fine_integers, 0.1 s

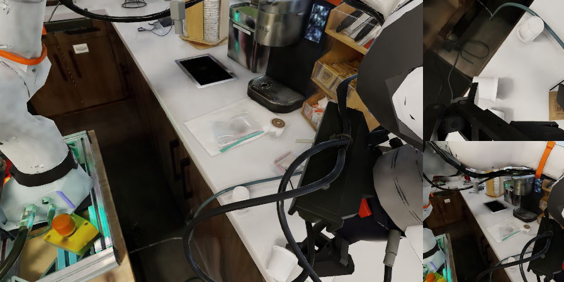R 378 -435 142, -11 45 -89, 82 54 17, 87. Camera 170 -541 483, 34 66 -67, 89 -46 0
37818,-43482,14153,-12696,-24741,-5183,8708

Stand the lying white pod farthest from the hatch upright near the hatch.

41143,-50321,12203,-14607,-23231,-5487,8709
